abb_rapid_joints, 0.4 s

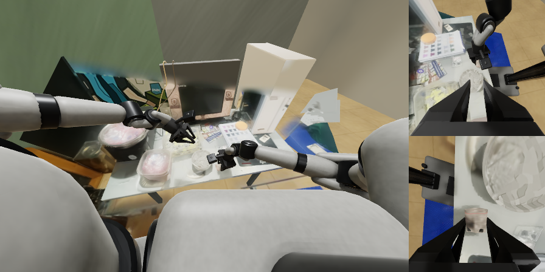R joints -27 44 -63 -118 -27 38 -62, 387 -36 34, -5 25 -97, 96 28 2, 41. L joints -80 66 -94 -105 44 -6 -47, 405 110 242, -2 -72 -69, -100 3 0, 25. Torso joints 636. Base. Camera 62 58 620, 69 0 -72, 0 -100 0
T_ROB_R: MoveAbsJ [-26.9,44.0,-62.8,-117.7,-26.9,38.3,-61.5], vmax, fine, tool0;
T_ROB_R: g_MoveTo 41.2;
T_ROB_L: MoveAbsJ [-79.6,66.2,-93.8,-104.6,44.5,-6.1,-47.4], vmax, fine, tool0;
T_ROB_L: g_MoveTo 24.7;
Set_torso [635.6];
Set_base [0.0,0.0,0.0];

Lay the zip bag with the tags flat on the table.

T_ROB_R: MoveAbsJ [-30.8,38.4,-69.6,-114.5,-35.0,45.3,-65.8], vmax, fine, tool0;
T_ROB_R: g_MoveTo 36.1;
T_ROB_L: g_MoveTo 24.6;
